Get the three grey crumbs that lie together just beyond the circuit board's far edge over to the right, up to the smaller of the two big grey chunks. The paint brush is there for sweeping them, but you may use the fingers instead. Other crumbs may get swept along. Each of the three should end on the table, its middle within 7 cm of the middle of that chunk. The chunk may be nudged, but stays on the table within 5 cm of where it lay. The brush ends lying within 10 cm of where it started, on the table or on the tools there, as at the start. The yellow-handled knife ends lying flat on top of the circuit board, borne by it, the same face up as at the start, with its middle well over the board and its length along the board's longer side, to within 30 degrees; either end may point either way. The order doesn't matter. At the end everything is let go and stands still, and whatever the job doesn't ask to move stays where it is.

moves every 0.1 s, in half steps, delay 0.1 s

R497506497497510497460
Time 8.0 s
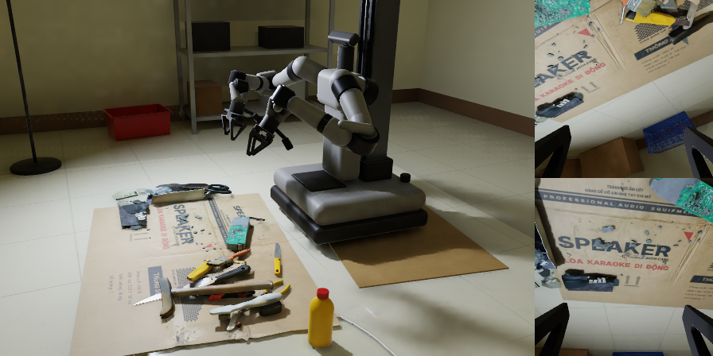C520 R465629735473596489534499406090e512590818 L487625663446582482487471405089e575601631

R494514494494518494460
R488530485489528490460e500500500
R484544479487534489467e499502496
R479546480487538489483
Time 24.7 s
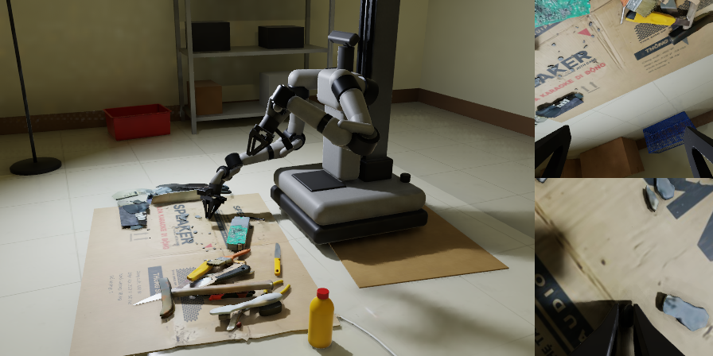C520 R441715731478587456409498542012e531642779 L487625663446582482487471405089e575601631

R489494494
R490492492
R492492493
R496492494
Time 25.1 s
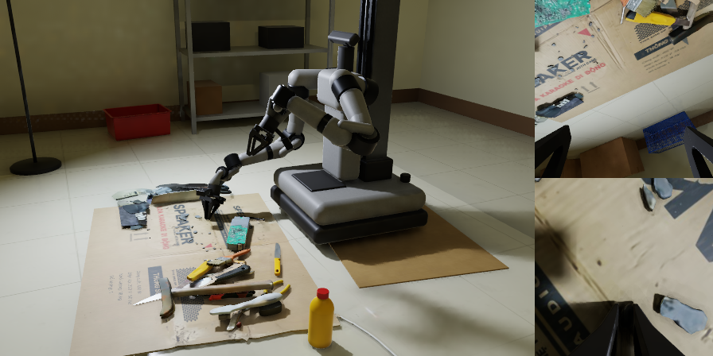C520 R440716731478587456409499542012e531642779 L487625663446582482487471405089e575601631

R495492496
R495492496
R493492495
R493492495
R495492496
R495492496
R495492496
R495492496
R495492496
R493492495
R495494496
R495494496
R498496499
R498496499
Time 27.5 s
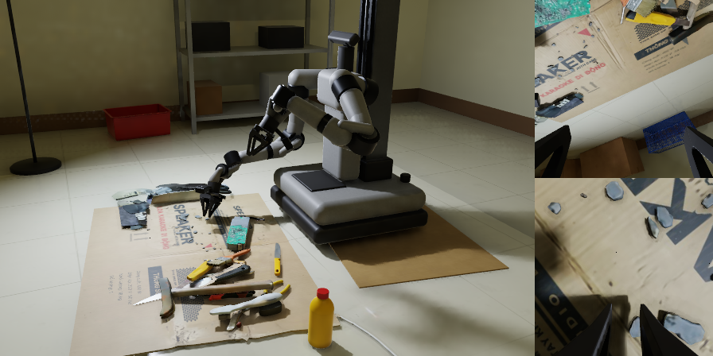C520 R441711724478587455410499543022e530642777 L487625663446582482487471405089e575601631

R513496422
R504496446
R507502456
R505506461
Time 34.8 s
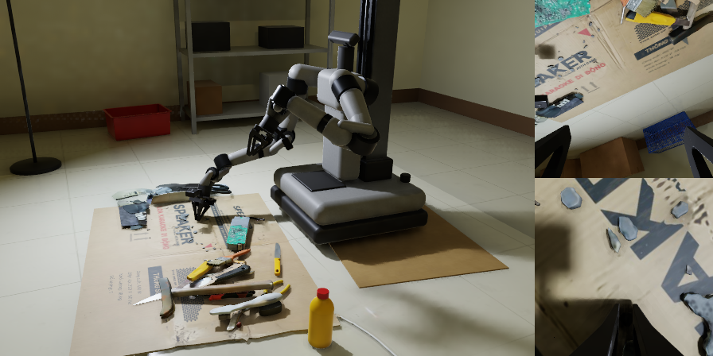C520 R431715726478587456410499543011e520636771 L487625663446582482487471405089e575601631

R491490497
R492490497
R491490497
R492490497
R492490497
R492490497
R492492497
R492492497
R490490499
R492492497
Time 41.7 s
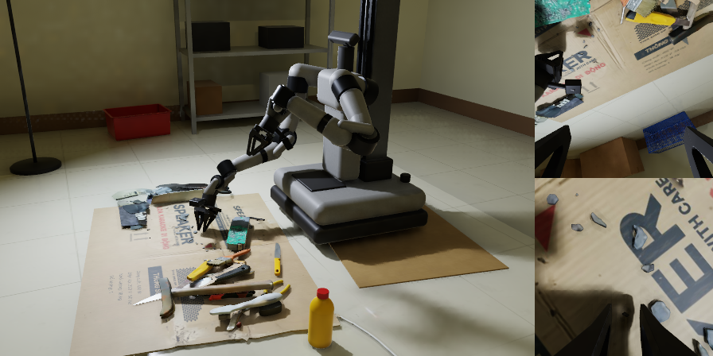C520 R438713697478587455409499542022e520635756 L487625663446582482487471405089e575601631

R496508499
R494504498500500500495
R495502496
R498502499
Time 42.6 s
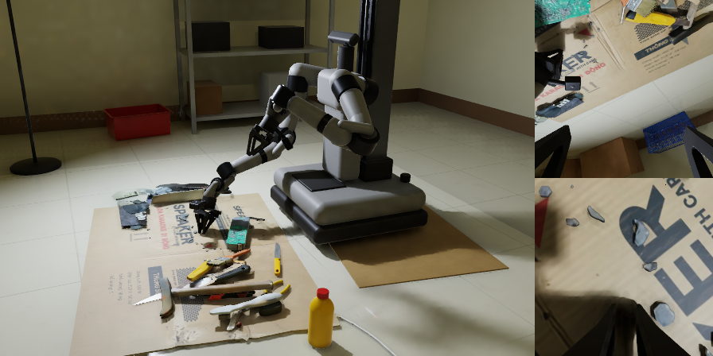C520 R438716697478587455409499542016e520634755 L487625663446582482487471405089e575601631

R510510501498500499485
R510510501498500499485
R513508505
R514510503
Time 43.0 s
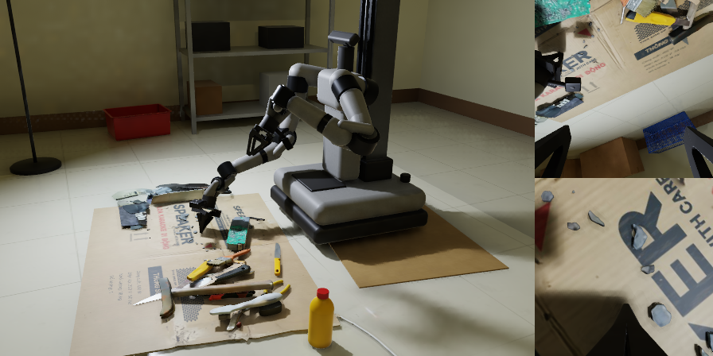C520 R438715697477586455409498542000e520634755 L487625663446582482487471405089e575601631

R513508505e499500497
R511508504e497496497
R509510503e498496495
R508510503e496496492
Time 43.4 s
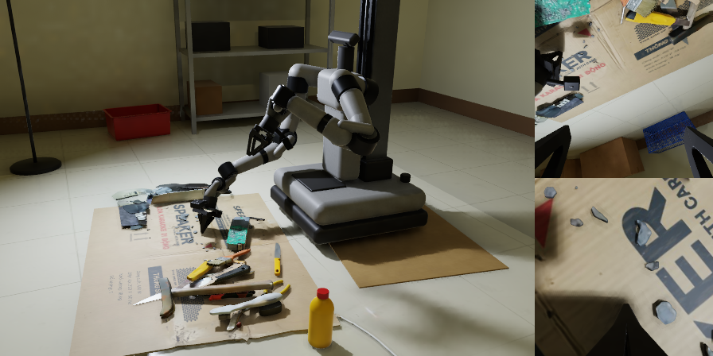C520 R439715697477586454409498542000e521635756 L487625663446582482487471405089e575601631

R506506502e496496492
R506506500
R506504500e496496492
R506504500
R506506502e496496492
R508508503e496496492
R506506502e496496492
R506506502e496496492
R506504502e496496492
R506504502e496496492
R506506502e496496492
R508508503e496496492
R506506502e496496492
R506504502e496496492
R502498501
R500494500
R498490499
R494484498
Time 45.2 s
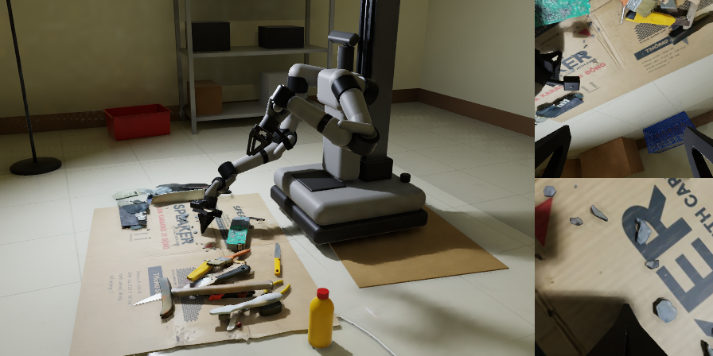C520 R439715698477587455410499543000e521635756 L487625663446582482487471405089e575601631

R493484495500500500514
R494484494498498499510
R496488492498498499521
R498490493498498499512
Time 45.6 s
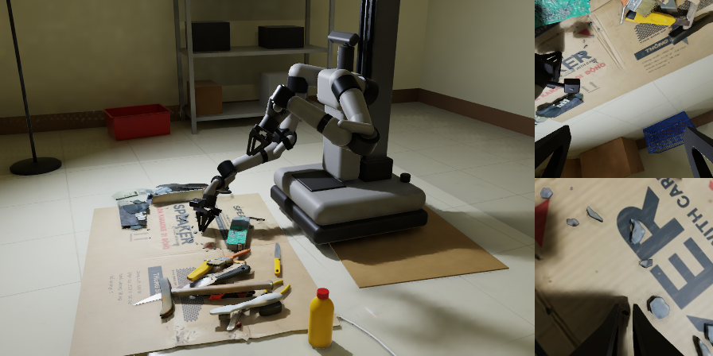C520 R438714698477587456410498543013e521635756 L487625663446582482487471405089e575601631

R499492496499498497507
R499492496
R499494496
R499496496
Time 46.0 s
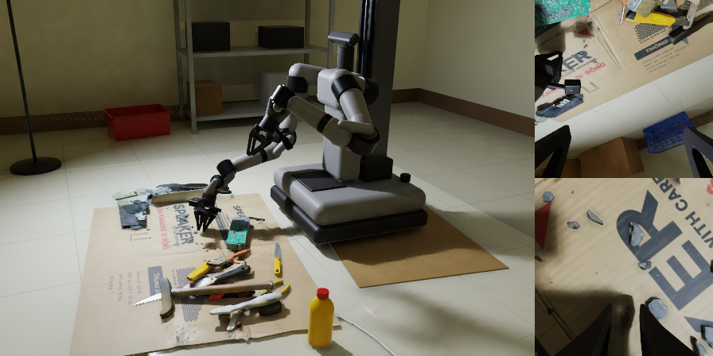C520 R438713698478587456410499543022e520635756 L487625663446582482487471405089e575601631

R501498496
R499494496
R499494496
R501496496
R502498494
R501498496
R499496496
R499494496
R500494494
R502496494
R501500496
R502506494
R501508496
R499508496
R498504495497500501495
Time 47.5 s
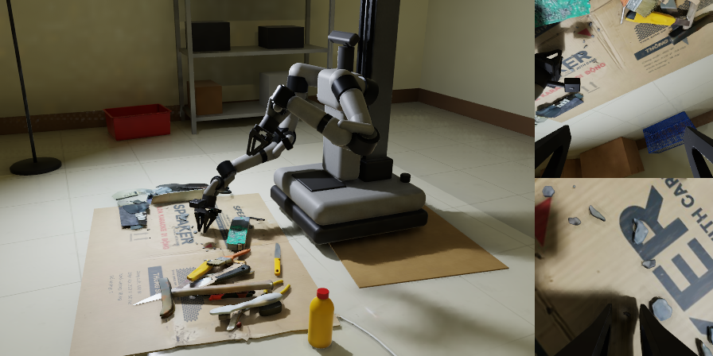C520 R438714698479587456409499542022e520634756 L487625663446582482487471405089e575601631

R498500495499500502495
R499502497499500502495
R503504499
R506504500
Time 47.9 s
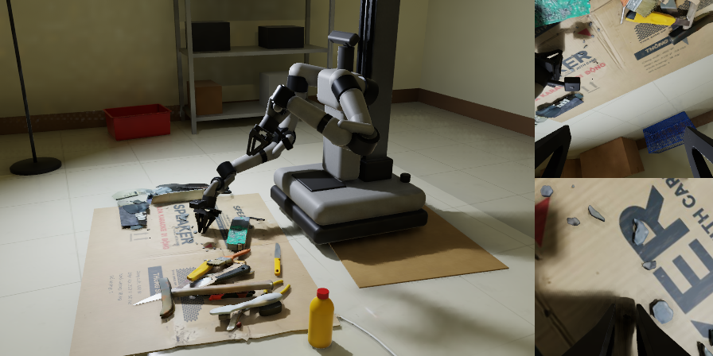C520 R438715698478587455409499542016e520634756 L487625663446582482487471405089e575601631

R506506500
R506506500
R506506500
R506504500
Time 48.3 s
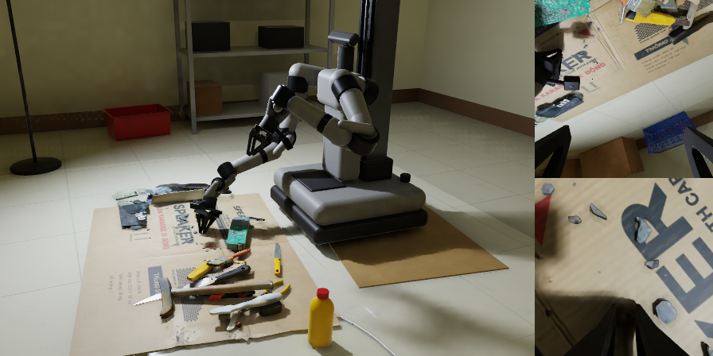C520 R439716698478587455409499542015e520634756 L487625663446582482487471405089e575601631

R506506500
R506506500
R506504500
R504504499
R506506500
R504504499
R504502499
R504504499
R506506500
R504504499
R504504499
R504504499
hold
R503502499500500500486
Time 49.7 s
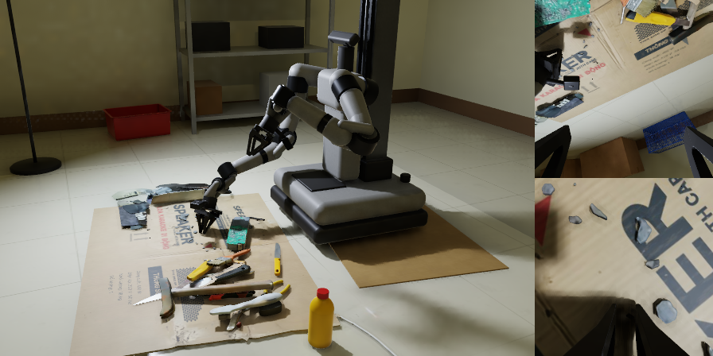C520 R439716698478587455409499542015e520635756 L487625663446582482487471405089e575601631

R503502499500500500486
hold
hold
hold
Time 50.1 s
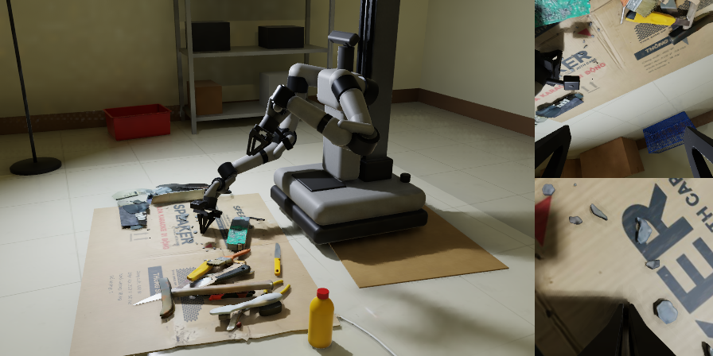C520 R439716698478586455409499542005e520635756 L487625663446582482487471405089e575601631

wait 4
R502496501
R500492500
R499488508
R494478517
R493476533
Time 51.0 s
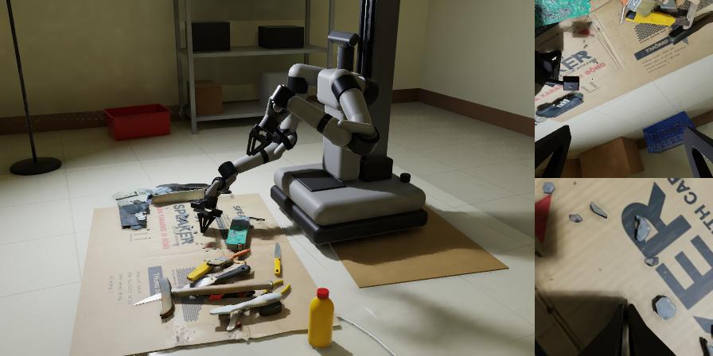C520 R439714699477587456410498543005e521636758 L487625663446582482487471405089e575601631

R496482547
R498492561
R500498566
R499502563
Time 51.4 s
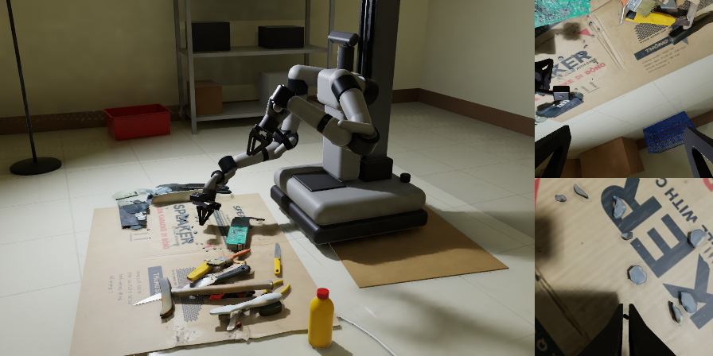C520 R437711706477586456410497542005e523638764 L487625663446582482487471405089e575601631

R496504560
R495502545
R494500530
R494498523
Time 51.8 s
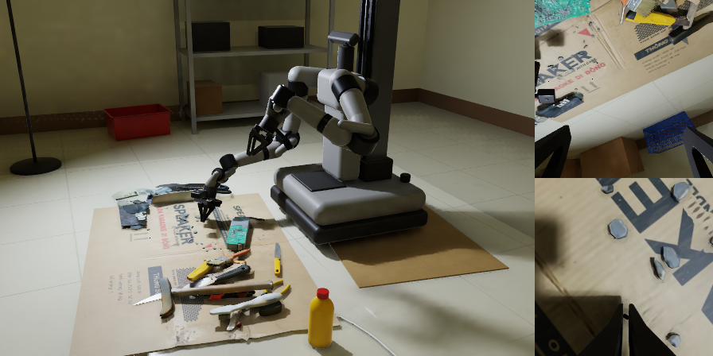C520 R437712717478587457410498543005e525639771 L487625663446582482487471405089e575601631

R493500525
R495500521
R497500514
R497500514
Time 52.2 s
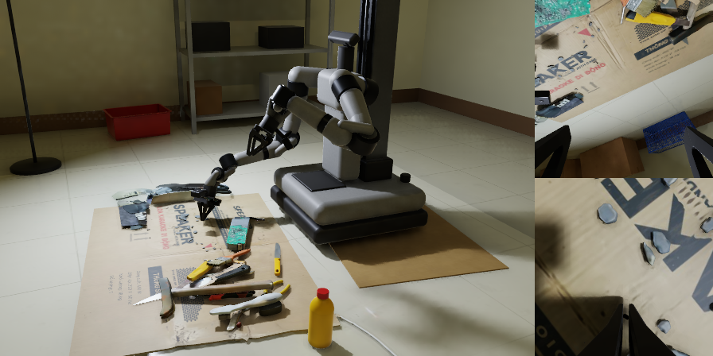C520 R436713721477587456409498542005e525639773 L487625663446582482487471405089e575601631

R496502518
R497502516
R496500511
R497500509
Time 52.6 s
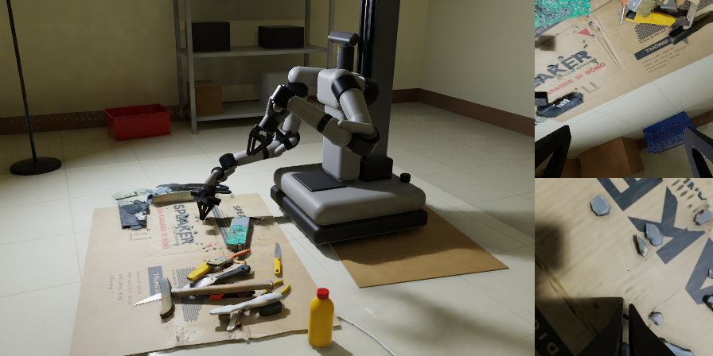C520 R436713723477587456409497542005e525639774 L487625663446582482487471405089e575601631

R497502508
R500502506
hold
R497496503
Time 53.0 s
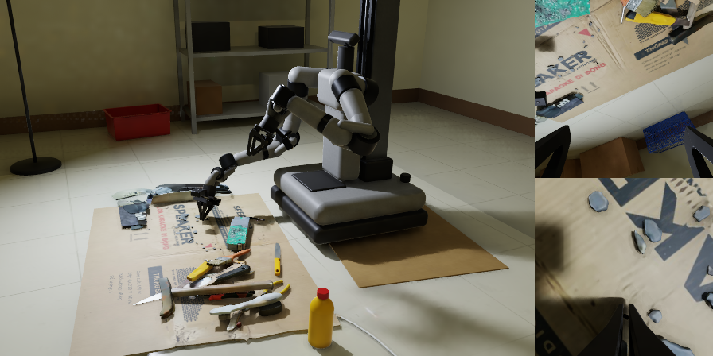C520 R436714724477587456409497542005e525639774 L487625663446582482487471405089e575601631

R497496501
R497496503
R497496503
R497496503
R497496503
R497498501
hold
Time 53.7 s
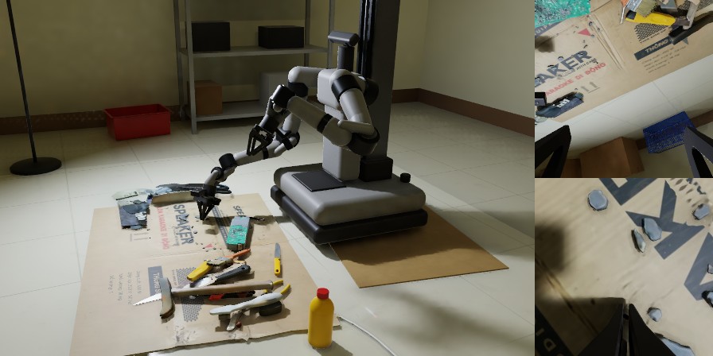C520 R436714724478587455409498542005e525639774 L487625663446582482487471405089e575601631

hold
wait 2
R498496499500500500518 L503512497503490499460
R498496499500500500518 L507522492507482498460
R496488499500500500515 L516548484510472495469
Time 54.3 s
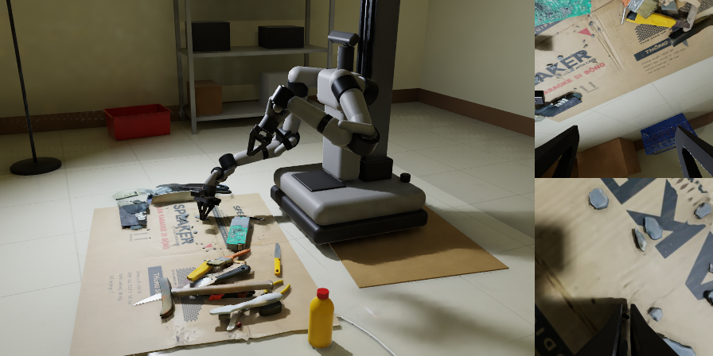C520 R436714724478587455409499542013e525639774 L487626663447583482491473404065e576602631

R496482499 L521566478513466494490e544510496
R495464502 L525576477513464492500e548506496
R494450500 L527574478513466492500
R498464499 L520552486508478494500
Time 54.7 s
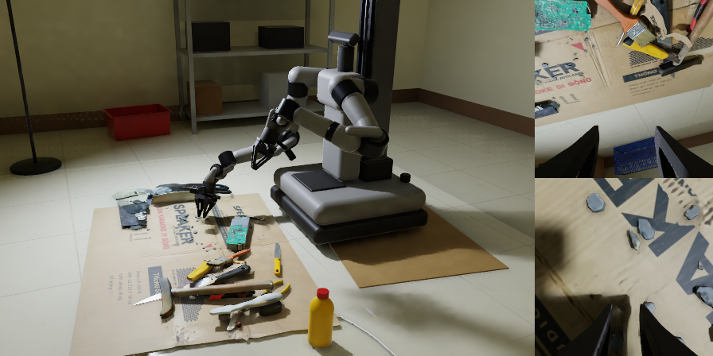C520 R435709725478587456410499543021e525639776 L490637658455586478513482403044e583604630

R507462505 L518552485508478496500e530502500
R511446512 L517556481510470497500e532500499
R505454510 L519548483508478494500
R511462517 L522554486510478495500
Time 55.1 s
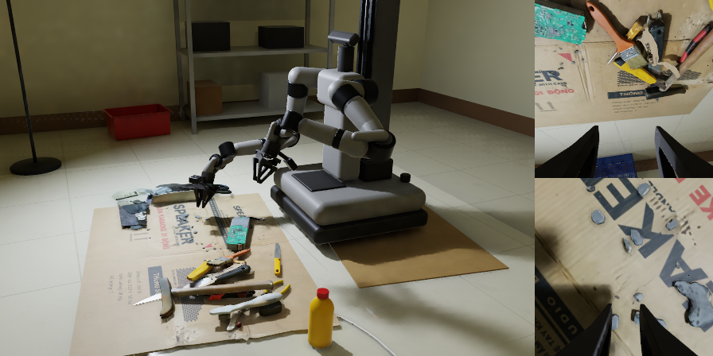C520 R434701727478587455410499543021e526639779 L493646655460588475529486405044e589606631

R521456524 L519558481512470496500
R514462522 L519552488510478495500e520504503
R513464524 L522556486510478495500e519498500
R522462533 L519558477510472495500
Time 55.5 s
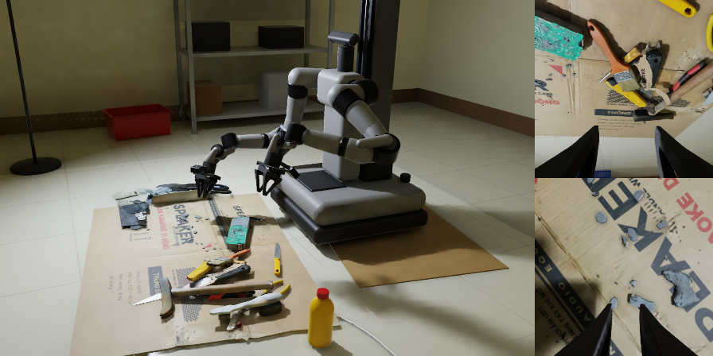C520 R436691730478587455409498542021e527638786 L497657653467591476545493411044e593610633

R517466531 L519552481508478494500
R513474528 L519554483510476495500
R520476526 L518558479512470496500
R515480524 L516550484510476497500e513508507
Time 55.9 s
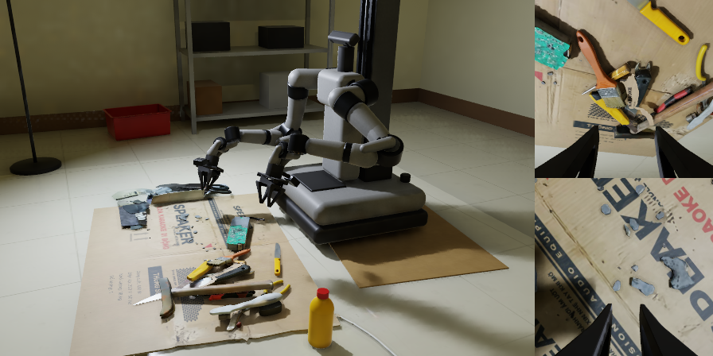C520 R439685735478587455409499542021e529638791 L500665649473593476557496418044e596612634

R510488519 L517552487510476497500e511506506
R513494511 L520558479510472495500
R509496510 L519550483508478494500
R506498506 L519554490510476495500
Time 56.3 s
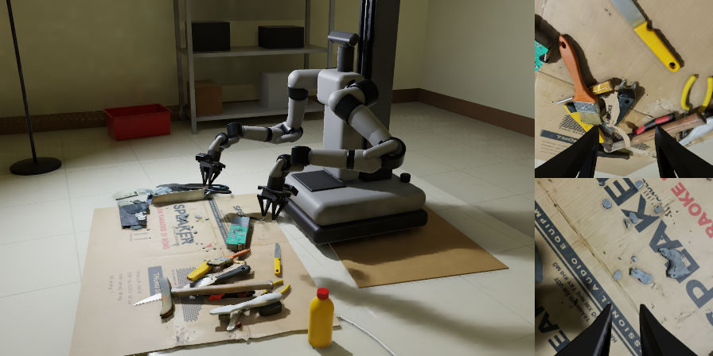C520 R440681739478587455409498542021e530637795 L503677644481596478573499432044e599615636

R506502500 L517560487514468496500
R506502500 L515548486510476495500
R504502499 L516548491510478495500
R504502499 L513552488512470496500e502518513
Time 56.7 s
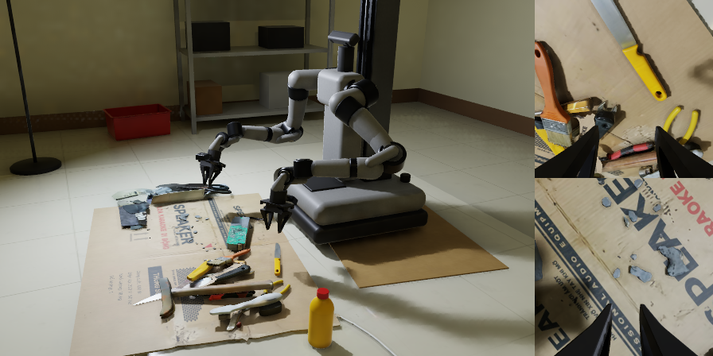C520 R440681740478587455409498542021e531637795 L507686642487597482583500444044e601619639

R504502499 L512542489510476497500e500508506
R504502499 L514540496510478497500
R504502499 L508538496511474498500
R504502499 L508536496511478498500
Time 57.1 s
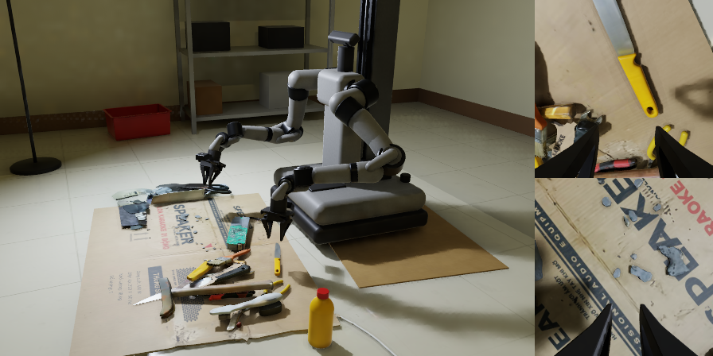C520 R441681740478587456409499542021e531637795 L508694639491599486592502461044e601622641

L510534501510480495500
L506528502510478497500
L506528500510478497500
L506520502508484496500
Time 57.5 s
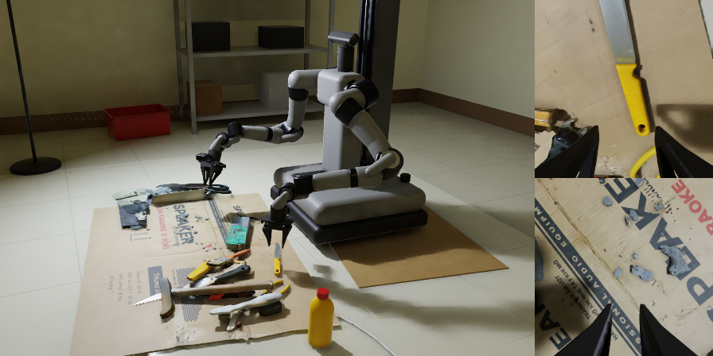C520 R441682740478587455409499542021e531638795 L509700638494599491597503475044e600626644

L506518500508484496500e496502501
L504516501508482496500e494502500
L504516501508482496500
L499510497507484498500
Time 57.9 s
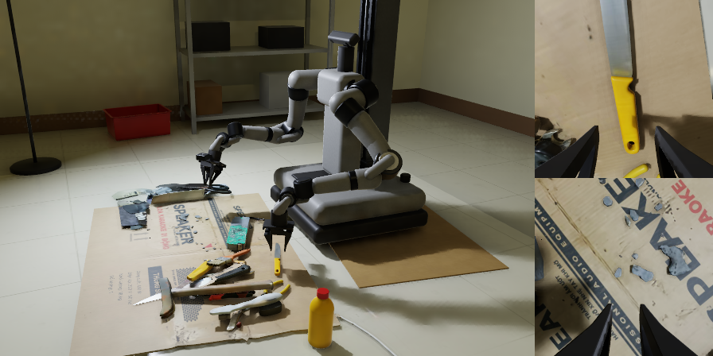C520 R441681740478587455409499542021e531638795 L511704639498600496599501486044e599627645

L498510499507484498500
L500510500505484498500
L498504499503490499500
Le496494494
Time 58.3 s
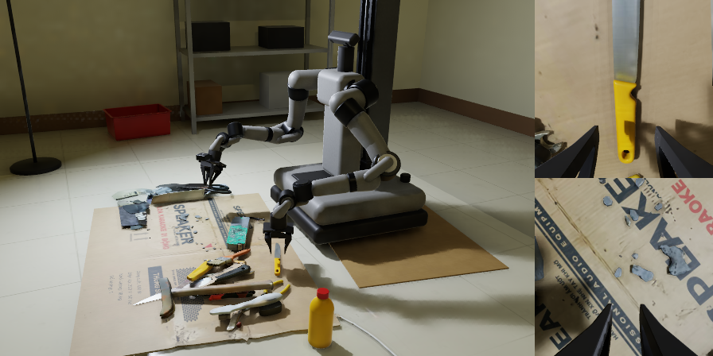C520 R441681740478587456409499542021e531638795 L510706639499600499600501495044e599629647

Le496492492
hold
hold
hold
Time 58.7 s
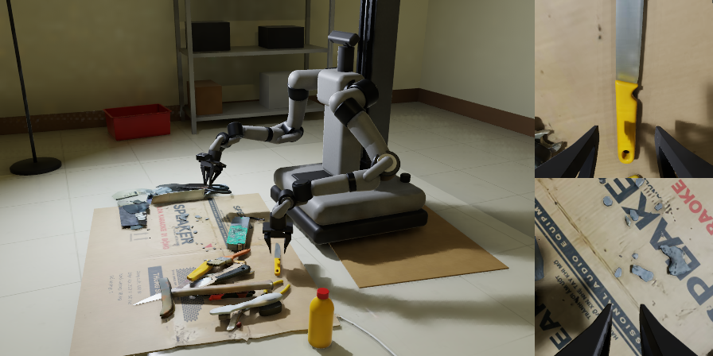C520 R441681740478587455409499542021e531638795 L510705639499600500600501497044e598629646

hold
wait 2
L501504498
L501508498
L499514496
